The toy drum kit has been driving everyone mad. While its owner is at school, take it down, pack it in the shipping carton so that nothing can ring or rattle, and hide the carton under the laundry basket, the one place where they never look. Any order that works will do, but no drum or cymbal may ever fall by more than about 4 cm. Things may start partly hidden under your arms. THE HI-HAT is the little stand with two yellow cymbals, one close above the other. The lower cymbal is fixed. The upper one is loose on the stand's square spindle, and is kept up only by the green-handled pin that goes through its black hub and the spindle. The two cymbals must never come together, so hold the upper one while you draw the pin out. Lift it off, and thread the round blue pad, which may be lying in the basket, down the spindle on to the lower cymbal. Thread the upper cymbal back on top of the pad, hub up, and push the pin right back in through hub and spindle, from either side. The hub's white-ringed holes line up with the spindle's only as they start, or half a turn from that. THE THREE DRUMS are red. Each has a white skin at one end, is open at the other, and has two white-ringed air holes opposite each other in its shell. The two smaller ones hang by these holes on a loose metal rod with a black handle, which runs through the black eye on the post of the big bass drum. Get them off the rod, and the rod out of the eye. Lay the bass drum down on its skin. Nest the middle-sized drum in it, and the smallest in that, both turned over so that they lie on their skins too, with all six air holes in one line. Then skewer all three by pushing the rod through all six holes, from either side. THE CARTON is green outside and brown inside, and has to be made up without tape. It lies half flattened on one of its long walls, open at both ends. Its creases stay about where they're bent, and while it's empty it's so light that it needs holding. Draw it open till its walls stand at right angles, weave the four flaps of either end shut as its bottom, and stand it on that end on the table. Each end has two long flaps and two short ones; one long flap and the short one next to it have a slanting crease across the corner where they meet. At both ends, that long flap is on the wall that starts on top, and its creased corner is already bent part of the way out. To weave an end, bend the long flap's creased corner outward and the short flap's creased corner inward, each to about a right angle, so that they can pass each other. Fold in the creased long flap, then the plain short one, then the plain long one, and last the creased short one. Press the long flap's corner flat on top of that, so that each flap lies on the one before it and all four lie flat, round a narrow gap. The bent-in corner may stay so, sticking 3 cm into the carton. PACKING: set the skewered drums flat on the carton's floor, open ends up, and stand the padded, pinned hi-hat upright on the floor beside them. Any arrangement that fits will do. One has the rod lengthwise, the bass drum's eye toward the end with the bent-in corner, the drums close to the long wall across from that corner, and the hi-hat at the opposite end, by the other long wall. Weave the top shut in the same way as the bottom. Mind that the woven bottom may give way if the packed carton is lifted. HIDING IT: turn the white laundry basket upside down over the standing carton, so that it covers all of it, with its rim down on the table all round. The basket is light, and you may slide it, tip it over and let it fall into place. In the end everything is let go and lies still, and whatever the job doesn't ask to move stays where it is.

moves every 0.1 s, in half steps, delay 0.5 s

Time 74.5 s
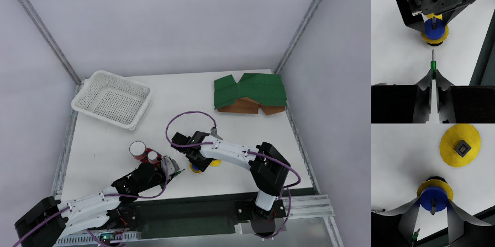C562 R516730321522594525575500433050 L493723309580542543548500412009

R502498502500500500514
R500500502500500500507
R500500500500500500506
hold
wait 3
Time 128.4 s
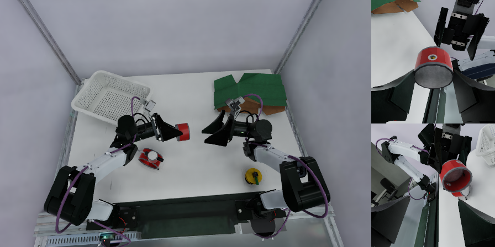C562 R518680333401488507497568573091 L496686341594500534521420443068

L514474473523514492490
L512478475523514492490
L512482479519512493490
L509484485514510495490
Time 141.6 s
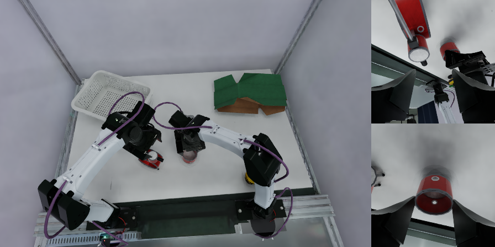C562 R505727334491598519598505520068 L470697326507598520551479583070

R517532483493500489490 L466512475483492519500
R517530483493500489490 L468512477485494517500
R517528483495500490490 L469510480487496515500
R517528483495500490490 L469508480489496515500
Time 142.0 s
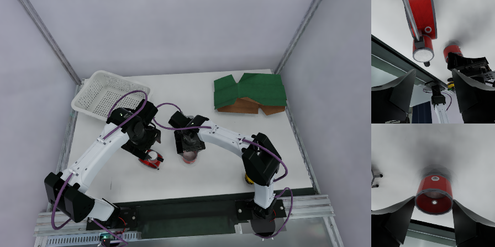C562 R505729334491598519598505520068 L469698325502599512546489588070

R517528483493500489490 L469510480489496515500
R517528483493500491490 L469510480489496515500
R517526483493500491490 L469510480489496515500
R517526483493500491490 L469510480489498513500
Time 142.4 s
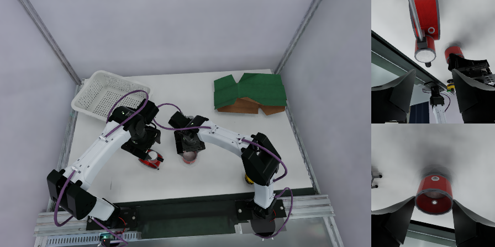C562 R505729334492598519598505520068 L468699325500600509544492590070

R517526483493500491490 L469510480489498513500
R517526483493500491490 L469510480487498513500
R517526483493500491490 L470510478487498515500
R517524483493500491490 L470510478487498515500
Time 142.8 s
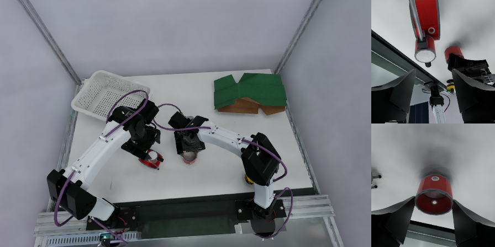C562 R505730334492598519598504520068 L468699325499600509543492590070

R517524483493500491490 L471510480489498513500
R515522485493500491490 L471510480489498513500
R513518487495500492490 L471510480489498513500
R513518489495500492490 L471510480487498513500
R513516489494500494490 L470510478487498513500
R513516489494500494490 L473508480489498513500
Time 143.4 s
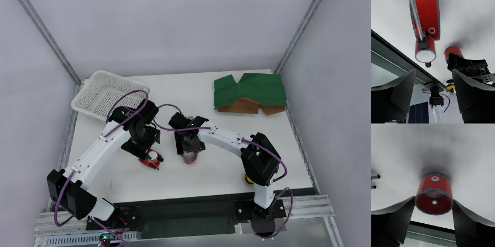C562 R506730334492598519598504520068 L468699325499600509543493590070

R513516489494500494490 L475508482489498513500
R511516489494500494490 L477508484491498511500
R513516489494500494490 L479508484491498511500
R511516489494500494490 L479508486491498509500
R511514489494500494490 L479508486491498509500
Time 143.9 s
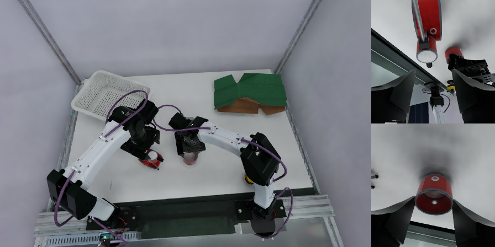C562 R506731334493598518598504520068 L468699324498600508543494590070

R511512489496500494490 L479508486491498509500
R511512491496500494490 L479508486491498509500
R511512491496500494490 L479508486491498509500
R509512491496500494490 L481508487491500509500
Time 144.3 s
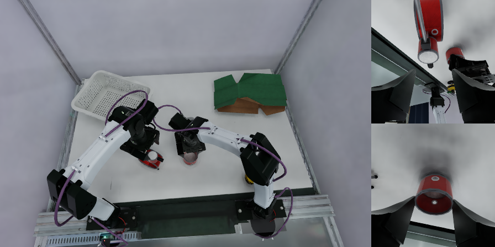C562 R506731333493598518598503520068 L467699324498600507543495590070

R509510491496500494490 L487506489493500508500
R509510491496500494490 L493504491496500506500
R509510491496500494490 L494502496
R509510491496500494490 L496502496
R509510491496500494490 L498502496
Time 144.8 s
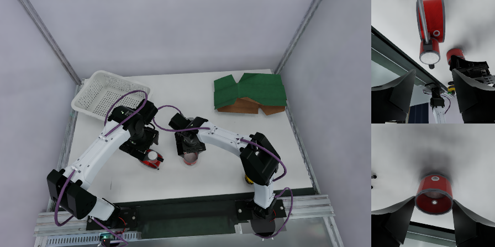C562 R506731333493598518598503520068 L466699324496600506542496591070

R509510491496500496490
R509506493
R509506493
R509506493496500496514
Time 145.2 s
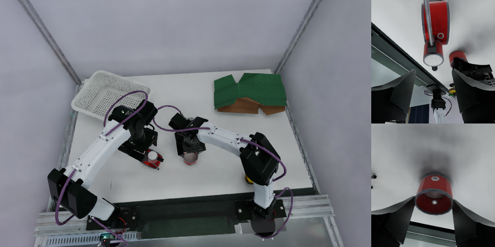C562 R506732333493598518598503520068 L465700323494600504542499591070

R509506493496500496509
R509506493496500496508
R509506493
R506504494
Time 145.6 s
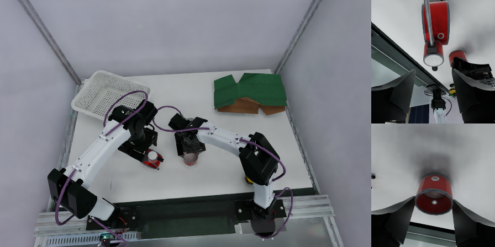C562 R506732333494598518598502520068 L465700323494600504542499591070

R506502494
R504502496
R504502496498500500509
R504502496498500500509
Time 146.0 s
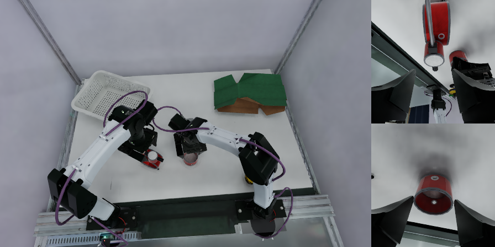C562 R507732333495598517598502520077 L464700323493600504542499591070

R504502496498500500507
hold
hold
hold
R500498498
